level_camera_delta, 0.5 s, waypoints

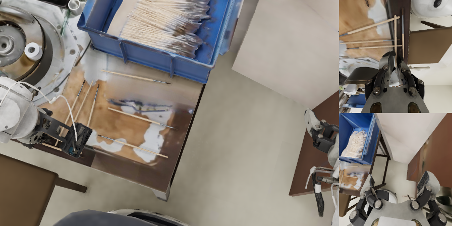R 301 713 167, 13 60 79, 99 2 -17, 120. L -284 957 184, 5 100 2, -43 3 -90, 3. Camera 996, 0 97 24, 100 0 0

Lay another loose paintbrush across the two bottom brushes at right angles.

L573500509502567501497
